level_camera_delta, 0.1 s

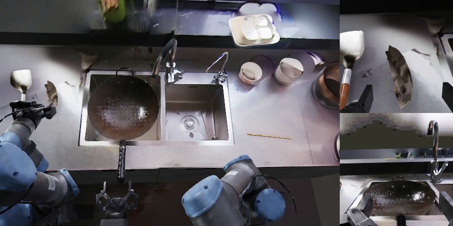R -120 1013 103, -4 0 100, 100 0 4, 87. L -477 1061 430, -3 64 77, 100 0 4, 88. Camera 1396, 7 93 36, 100 -8 0

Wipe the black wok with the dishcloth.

done
